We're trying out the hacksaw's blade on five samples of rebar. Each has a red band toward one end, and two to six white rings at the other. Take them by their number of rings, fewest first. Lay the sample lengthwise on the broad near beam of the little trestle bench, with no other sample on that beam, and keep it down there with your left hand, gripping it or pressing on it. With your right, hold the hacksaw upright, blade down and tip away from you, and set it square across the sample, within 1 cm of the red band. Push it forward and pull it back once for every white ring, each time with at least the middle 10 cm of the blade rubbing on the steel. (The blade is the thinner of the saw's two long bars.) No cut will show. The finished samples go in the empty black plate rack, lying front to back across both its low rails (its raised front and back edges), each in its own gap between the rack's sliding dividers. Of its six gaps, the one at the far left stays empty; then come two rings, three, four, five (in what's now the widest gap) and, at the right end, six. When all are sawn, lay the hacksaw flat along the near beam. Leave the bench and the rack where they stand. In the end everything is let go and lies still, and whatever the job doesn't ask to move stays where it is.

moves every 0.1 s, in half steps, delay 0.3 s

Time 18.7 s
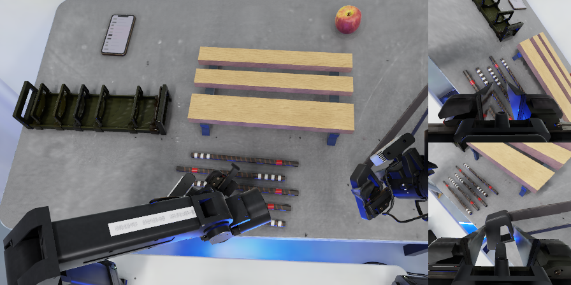C565 R557688313449581528573524564056 L479695313476581553557467576031

R474444499538458544490 L540536454460454500500
R476446499534466540490 L528530461466462502500
R480452501528476533490 L514520469474472503500
R482456505524484529490 L507516476480480505500
R486464509517494521490 L495508484488488509500
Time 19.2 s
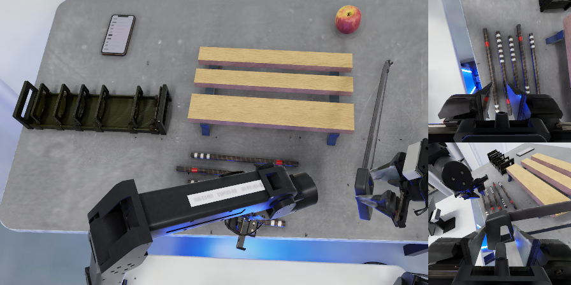C565 R554682310419557517538529588056 L495704304471595514522492597031

R489468511513500515490 L488504491495494510500
R491472512511504513490 L484502495497498510500
R491472512509504514490 L484502495496498508500
R491472512509506514490 L484502495496498508500
R491472512507506512490 L484502495496498508500
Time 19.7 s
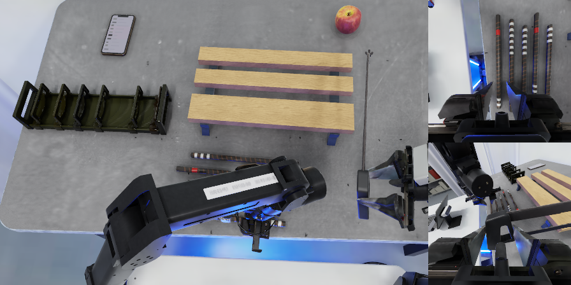C565 R553680309414550513528525592056 L498705301472596505514499599031

R493478510507504510490 L486504497498500508500
R494486506502502508490 L492502498
R496494502 L496500498
R498496502
hold
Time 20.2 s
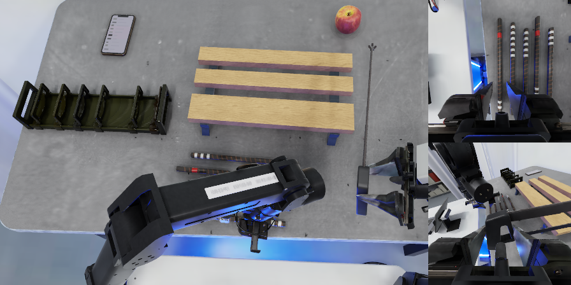C565 R552677310412545516529524593056 L496706301468595504513501599031

hold
hold
hold
L504522502
L508544504
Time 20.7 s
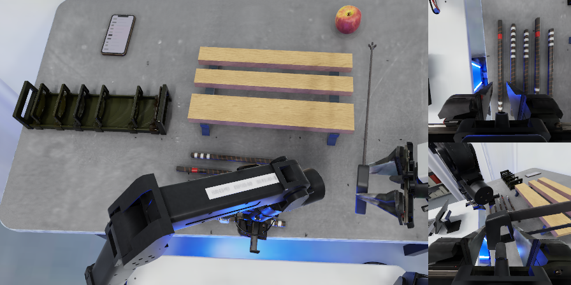C565 R552676311412544516529524593056 L496706301468595504513500599031

L508552502
L504546502
L504532502
L504526502
L502514502
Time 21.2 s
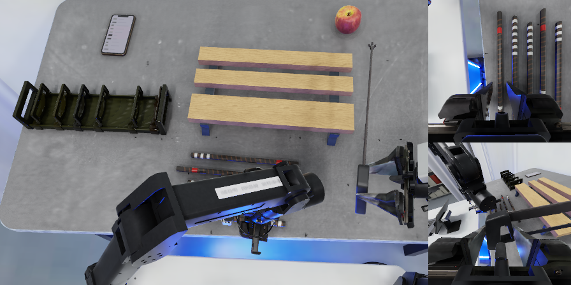C565 R552676311412544516529524593056 L497713301467594504513501599031

L500508500
hold
hold
L500504500
L500506500
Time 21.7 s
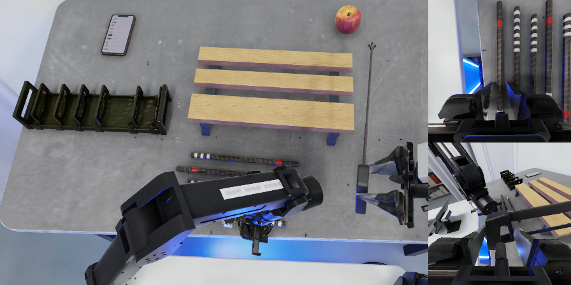C565 R552676311412544516529524593056 L497717301467594504513500599031

L500506500
L500504500
hold
hold
L500504500
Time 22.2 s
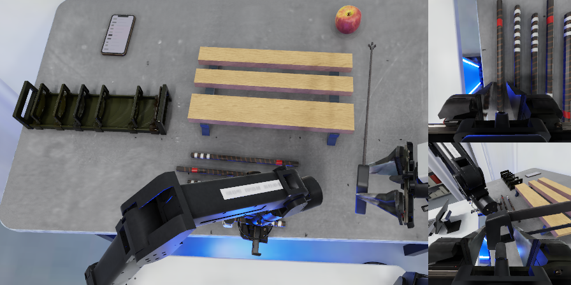C565 R552676311412544516529524593056 L497717301468595504513500599031

L500508500
L500506500
L500506500
L500506500
L500506500
L500506502
L500506502
L500506500
L500506500
L500502500500502500470
L500498500500502500470
L500498502500500498483
L502498504500500498489
L502498504500500498489
L502498502500500498489
hold
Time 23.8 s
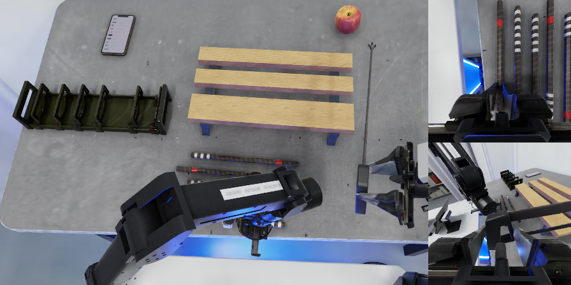C565 R552676311412544516529524593056 L497717301467594504513500599012

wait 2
L500476502
L500452502
L482414493502510500490
L459388482506518502490
L448396495508532506490
L449418515509544510490
L462450536507568510490
L473466549505586510490
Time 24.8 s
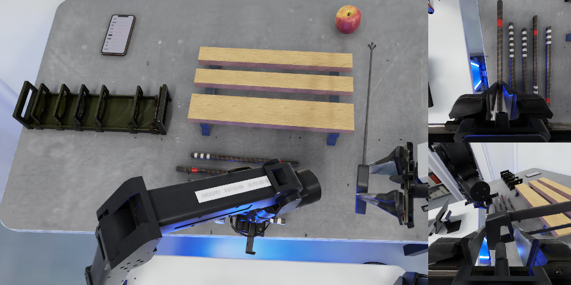C565 R552676311412544516529524593056 L494700300473596509522497597012

L485478563505596510490
L494484570504600508490
L494486576506602506490
L496484578506602506490
L502484578508602506490
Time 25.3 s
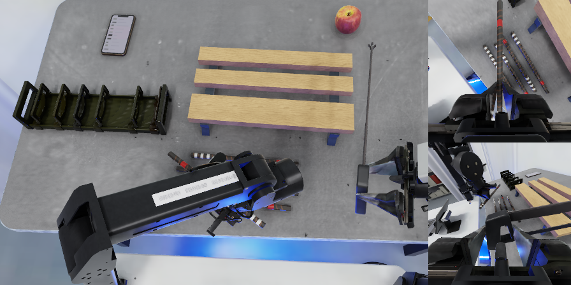C565 R552676311412544516529524593056 L488693310480595524575499567012

L508484576508602506490
L516486575506602502490
L522486577506600500490
L528486577506600498490
L534486576506602496490
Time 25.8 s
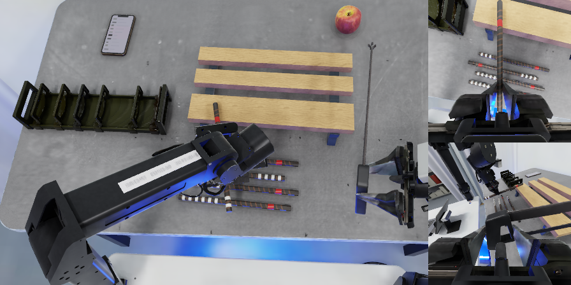C565 R552676311412544516529524593056 L486693326499595530600503496012

L540486578506602494490
L542484578506602494490
L542486576506602494490
L540486570504602494490
R482504495500500502490 L537488564502602494490
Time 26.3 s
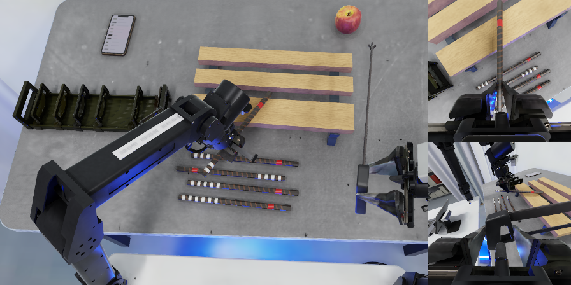C565 R552676311412544516529524593056 L489694344518596520570501429012

R463508488498498506490 L537488558500600492490
R433514477495498514490 L532494542498584492490
R414518472493498520490 L527498527498570492490
R404516473495498522490 L523512515496542492490
R403514479495498524490 L522526509495520490490
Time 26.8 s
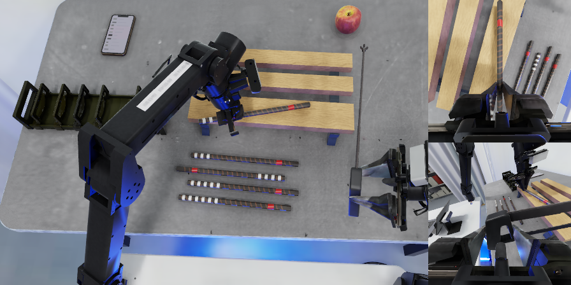C565 R545677308410541514526526593056 L494694361526597501505500400012

R415510488497500522490 L518524503497508490490
R428504496497502520490 L516522501500504494490
R448496505501504514490 L514514499
R465494512505506510490 L514504499
R483496521508508504490 L514504499
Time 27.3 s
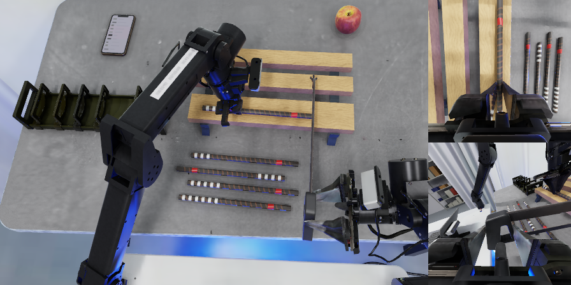C565 R523683298404527506516536592056 L495700365528596494487497401012

R495496522510508499490 L514504499
R501498520510508497490 L514504499
R501498518510508497490 L514504499
R501498518510508497490 L512502499
R501498518510508497490 L512502499
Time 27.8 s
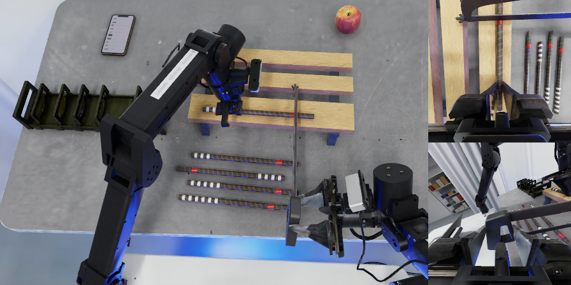C565 R518683297403522504513539591056 L495700365528596494487498401012

R501498514510506497490 L510502499
R500498508506504498490 L510502499
R500500504 L510502499
L510502499
L510502499
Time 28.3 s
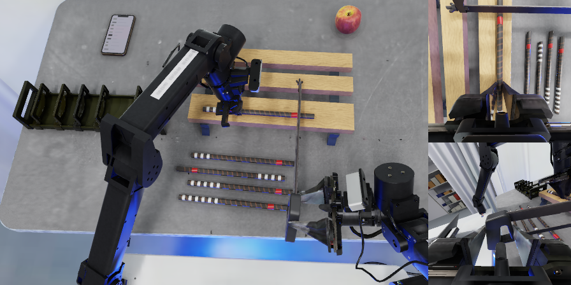C565 R519683299403523508516536592056 L495700365528596494487498401012

L510502499
L510502499
R492514502504500500490 L504502500
R484528503 L500502500
R488528503
R494520504
R498510502
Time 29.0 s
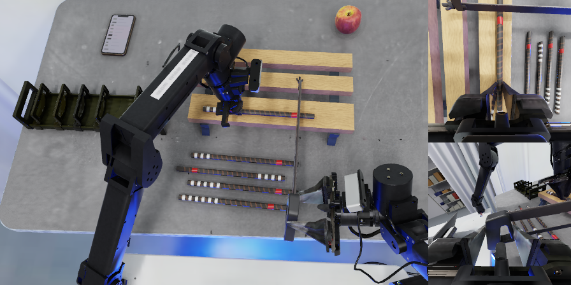C565 R517686299403524508516534592056 L495700365528596495487498401012

R500504500
hold
hold
hold
R502504500
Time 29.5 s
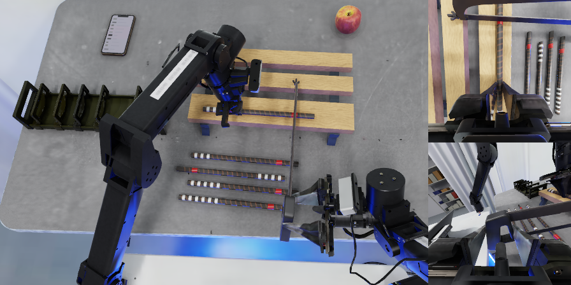C565 R516688300403523509516533593056 L495700365528596495487499401012

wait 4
R500506500
R500510500
R503510514
R505510528
R509506560
R514506583
R519506603
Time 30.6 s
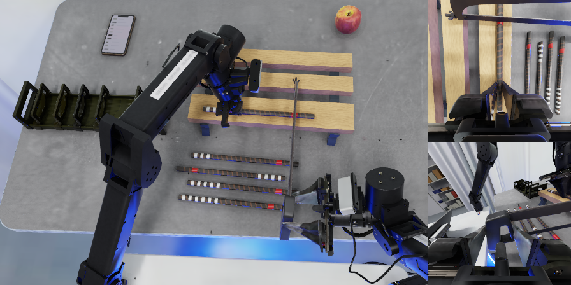C565 R517689302403523509516531594056 L495700365528596495487499401012

R520508609
R519506603
R517506593494502498490
R513504563494502498490
R510502544494502498490
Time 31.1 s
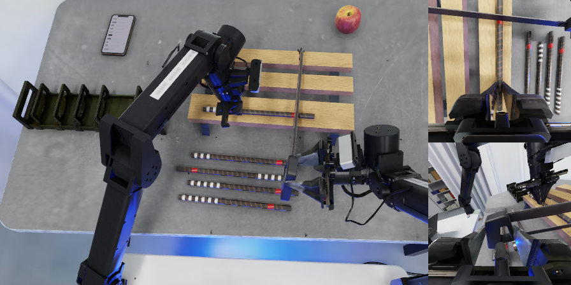C565 R520689327403522509516530594056 L495700365528596495487499401012

R502504498494500498490
R496506464
R487508413
R478508377494500500490
R473508361492498502490
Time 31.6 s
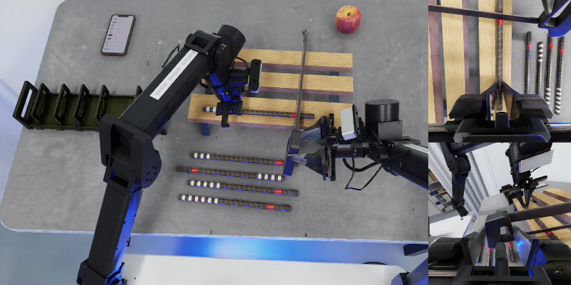C565 R522688334403523511518531594056 L495700365528596495487499401012

R475506365494500502490
R483502399494500500490
R488498431494500500490
R497500482494502500490
R501502516
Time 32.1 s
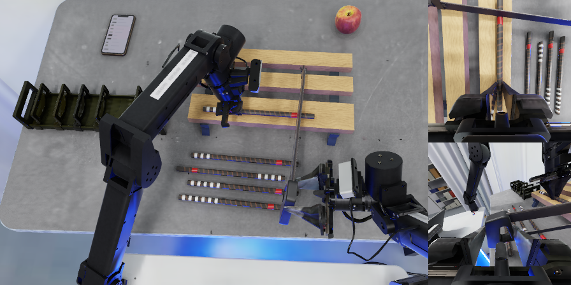C565 R517690304403523509516531594056 L495700365528596495487499401012

R507500558
R512502583
R517504603
R520506609
R519506601494500498490
